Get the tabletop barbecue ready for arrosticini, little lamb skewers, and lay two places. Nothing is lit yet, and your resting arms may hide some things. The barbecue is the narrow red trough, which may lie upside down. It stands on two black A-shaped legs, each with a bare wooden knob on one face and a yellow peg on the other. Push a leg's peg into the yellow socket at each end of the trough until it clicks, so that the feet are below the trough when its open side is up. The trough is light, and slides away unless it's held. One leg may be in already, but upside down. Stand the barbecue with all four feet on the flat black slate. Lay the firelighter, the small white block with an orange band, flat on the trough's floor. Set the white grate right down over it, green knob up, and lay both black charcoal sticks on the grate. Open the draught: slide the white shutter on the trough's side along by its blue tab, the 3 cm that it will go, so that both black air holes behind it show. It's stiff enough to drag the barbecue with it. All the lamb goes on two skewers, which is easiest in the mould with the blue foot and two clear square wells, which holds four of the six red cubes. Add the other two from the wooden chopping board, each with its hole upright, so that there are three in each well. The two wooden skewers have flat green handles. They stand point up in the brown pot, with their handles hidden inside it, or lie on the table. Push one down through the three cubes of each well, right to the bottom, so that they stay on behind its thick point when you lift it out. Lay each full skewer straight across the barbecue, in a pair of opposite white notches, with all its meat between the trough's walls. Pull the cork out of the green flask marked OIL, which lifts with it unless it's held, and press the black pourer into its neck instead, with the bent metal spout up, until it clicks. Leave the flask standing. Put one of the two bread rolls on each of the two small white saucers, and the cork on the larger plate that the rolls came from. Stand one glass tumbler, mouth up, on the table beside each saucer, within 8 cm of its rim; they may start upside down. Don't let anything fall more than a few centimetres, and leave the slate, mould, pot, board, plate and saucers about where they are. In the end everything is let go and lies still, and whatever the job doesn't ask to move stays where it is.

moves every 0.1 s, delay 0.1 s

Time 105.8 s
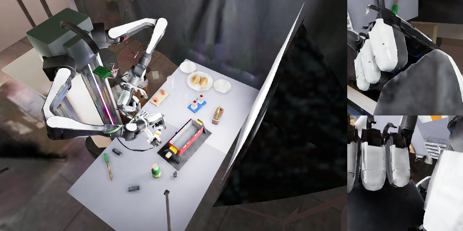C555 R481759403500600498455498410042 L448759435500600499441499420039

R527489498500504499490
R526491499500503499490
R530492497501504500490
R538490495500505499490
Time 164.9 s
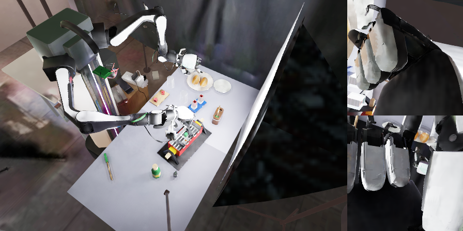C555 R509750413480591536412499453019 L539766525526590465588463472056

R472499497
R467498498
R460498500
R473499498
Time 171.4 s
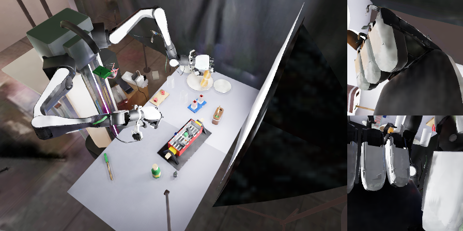C555 R470749412479591536412498453019 L559759517535589470591460487039

L536511487497488500490
L523509490498492500490
L523509489498491500490
L529509489499488501490
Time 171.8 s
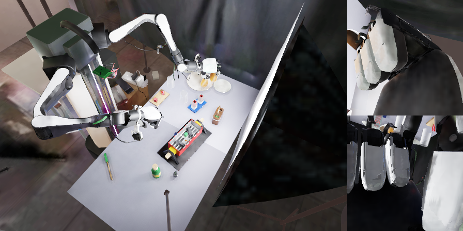C555 R470749412479591536412498453019 L570763515538589476592461501039

L534509487498487500490
L521507489498493500490
L516507489498493500490
L516506492499491501490
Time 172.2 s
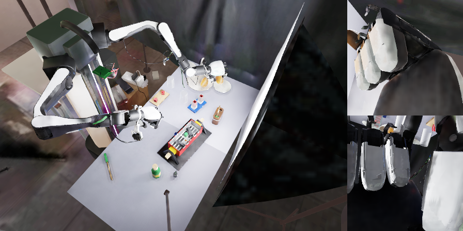C555 R470749412479591536412498453019 L579765512541589480591461513039

L518504492499490500490
L515504492499492500490
L511504492499495500490
L506506495499497500490
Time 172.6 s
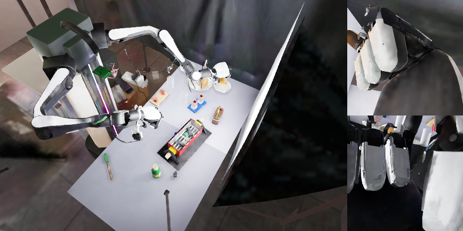C555 R470749412479591536412498453019 L586766510542590486589462524039

L502508498
L500509499
L500508500500499500490
L501508501
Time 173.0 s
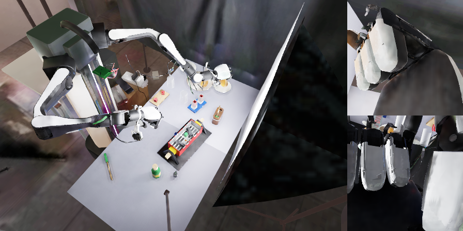C555 R470749412479591536412498453019 L587769509542590486589462526039

L501507500500498500490
L500504500
hold
hold
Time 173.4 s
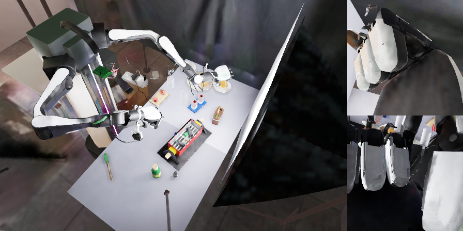C555 R470749412479591536412498453019 L587771509542590486589463528039

hold
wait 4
L500504501500499499490
L500508501500498498490
L500510501
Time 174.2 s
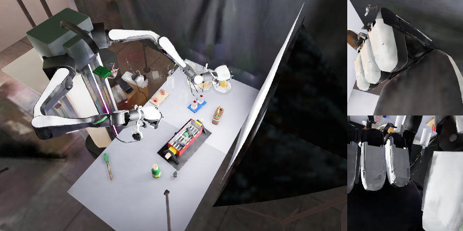C555 R470749412479591536412498453020 L587772509544589487588461529039

L499511498500498499490
L499507498
L499507498
L499508498
